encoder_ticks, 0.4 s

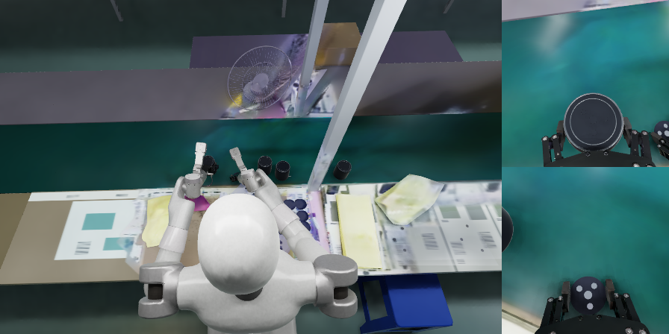R joints 35 -5 -38 -56 28 48 -13, 575 58 11, 55 27 -79, 44 -90 0, 44. L joints -18 15 17 -90 -29 51 15, 585 196 98, 76 -8 -64, -10 -100 0, 70. Camera -93 -13 1235, 50 0 -86, -1 -100 -1
2451,1991,1617,1416,2372,2599,1900,44,1847,2213,2246,1024,1714,2632,2224,70

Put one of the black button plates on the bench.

2340,2091,1641,1133,2476,2692,1759,38,1810,2168,2325,1054,1732,2632,2212,55
